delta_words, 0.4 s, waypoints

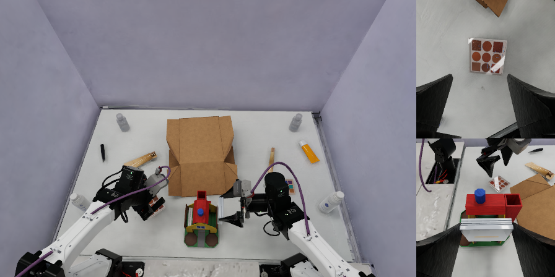R 40 797 265, -98 19 4, 4 0 100, 71. L -244 905 327, 29 87 40, 65 13 -75, 86. Camera 980, -1 83 56, 100 1 0

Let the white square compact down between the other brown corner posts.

R left 18 down 8 tipright 2 close 41 L right 0 tipaway 0 open 1
